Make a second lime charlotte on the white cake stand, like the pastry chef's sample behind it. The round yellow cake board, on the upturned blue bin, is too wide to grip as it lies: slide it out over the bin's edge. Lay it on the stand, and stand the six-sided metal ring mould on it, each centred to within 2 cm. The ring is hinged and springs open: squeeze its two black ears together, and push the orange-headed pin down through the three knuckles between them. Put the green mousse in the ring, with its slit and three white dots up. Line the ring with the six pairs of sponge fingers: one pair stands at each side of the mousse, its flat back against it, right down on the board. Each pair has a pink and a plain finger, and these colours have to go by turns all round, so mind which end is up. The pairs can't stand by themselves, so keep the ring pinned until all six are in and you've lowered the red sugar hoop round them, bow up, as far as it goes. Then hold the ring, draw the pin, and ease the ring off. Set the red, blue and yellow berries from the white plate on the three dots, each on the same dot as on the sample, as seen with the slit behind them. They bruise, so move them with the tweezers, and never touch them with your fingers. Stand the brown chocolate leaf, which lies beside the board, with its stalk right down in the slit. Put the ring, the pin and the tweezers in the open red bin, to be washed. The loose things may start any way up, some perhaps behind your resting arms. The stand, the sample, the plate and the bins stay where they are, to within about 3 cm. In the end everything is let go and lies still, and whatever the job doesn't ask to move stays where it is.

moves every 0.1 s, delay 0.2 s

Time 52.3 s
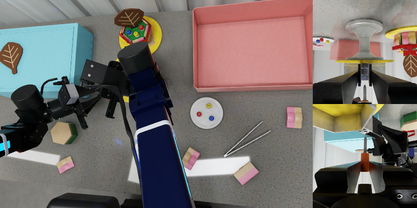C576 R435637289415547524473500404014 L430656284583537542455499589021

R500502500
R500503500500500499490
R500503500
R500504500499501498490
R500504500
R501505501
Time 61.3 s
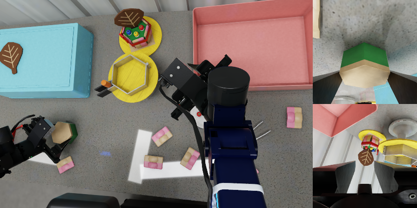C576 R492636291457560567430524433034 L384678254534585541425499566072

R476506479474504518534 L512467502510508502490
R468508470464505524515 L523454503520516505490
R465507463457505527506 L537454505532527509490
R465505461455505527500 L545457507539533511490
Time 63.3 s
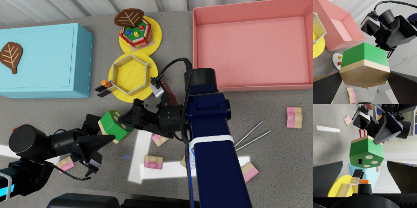C576 R459632259407535492464408515083 L450636256596516524528423442072

L501496499502502499490
L501496499
L501496499
L501496499
L501497500
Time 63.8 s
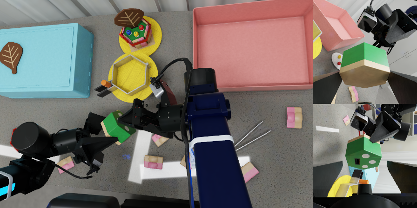C576 R459632259407535492464408515083 L450636255596516523527425440072

L501497500
hold
hold
hold
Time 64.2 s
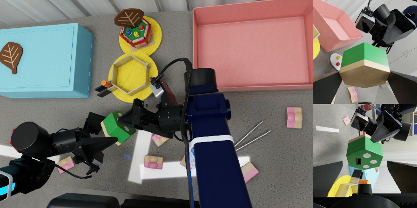C576 R459632259407535492464408515083 L450636255596515522526425439072

R495502500499499499500
R490504500498499498500
R492504501
R493505502
R494506502
R494506501
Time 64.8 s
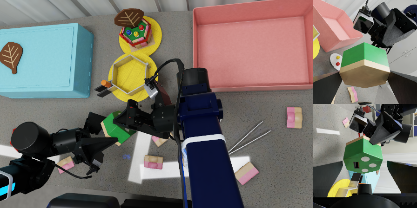C576 R456633258407535491464408516083 L450636255596515522526425439072

R494505501
R494505501
R493505502
R495504502
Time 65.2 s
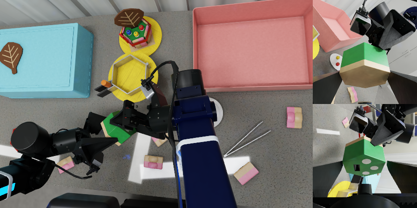C576 R453634258407535490464408517083 L450636255596515522526425439072

R499503503
R501503502
R501502502
R501502502
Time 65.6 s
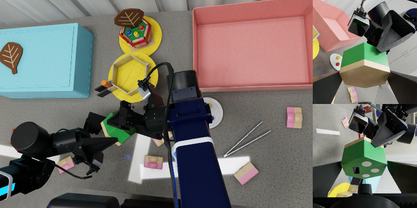C576 R451635258407535490464408516083 L450636255596515522526425439072

R501502502
R501501502
hold
R501500501500500500460
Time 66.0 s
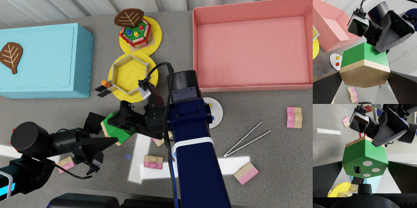C576 R451635258407536490463409517083 L450636255596515522526425439072

R500500501500500500460
R500501500500500500460
R500501500500500500460
R500501500500500500460
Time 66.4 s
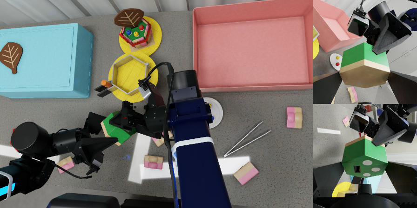C576 R452635258407536491463409517072 L451636255596515522526425439072

hold
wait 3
L500501500500500500514
L500501500500500500512
L500500500501500500510
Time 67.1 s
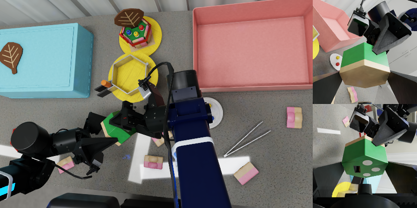C576 R452635258407536491463409517072 L450636255596515522526425439073

R500497500 L499502500
R499497500 L499502500
R499497499 L499502500
R499497500 L500502500
R501497500 L494501499
R503498500 L488500498
R513497507507498497490 L474501503499495502500
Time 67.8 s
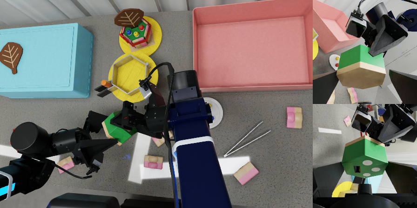C576 R452636258408537491462409517072 L450635255597515522525426437083

R521497514514495493490 L463502509498490504500
R528497524527490486490 L453507523498480506500
R530499529535485481490 L449512533499473508500
R522500534539482477490 L446514541499468509500
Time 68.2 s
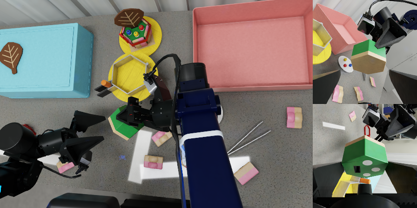C576 R459635264412547494453412500072 L437635259592518534536427441083

R514503536539481476490 L445513543499468509500
R499505539539480475490 L452511537499471508500
R488505542538479474490 L458510532499475507500
R472505544537479474490 L471509522499482505500
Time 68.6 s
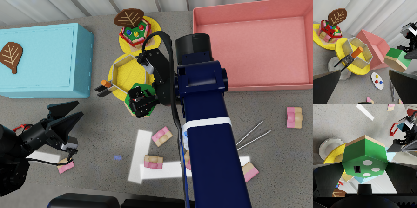C576 R465635278431572506436443449072 L417639274569527567563434461083

R463506545536480473490 L479506515499487503500
R468512534527486480490 L489504508499493501500
R478516523517492488490 L495502504499497500500
R494514515509498494490 L497502502
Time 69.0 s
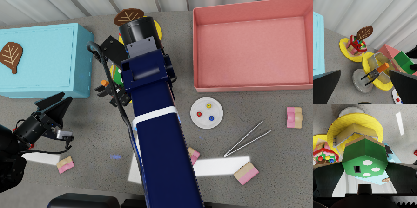C576 R452638292452584523444490418072 L409641280556530577572437472083

R500508511506500497490 L498502501
R499501507504500499490 L499503500
R499500506 L499503500
R499500505 L499502500
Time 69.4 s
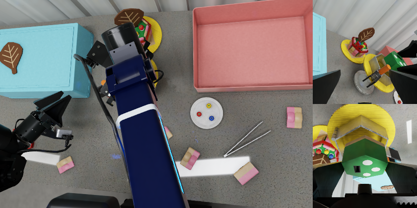C576 R451643294456585527445498416072 L409641280556530577572437472083

R499499505
R499498505
R499498505
R499498504
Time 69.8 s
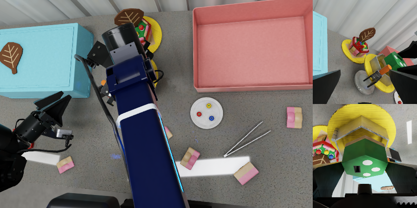C576 R451643295456586527445499416072 L409641281555530578573437473083

R500498503
R500499502
hold
hold
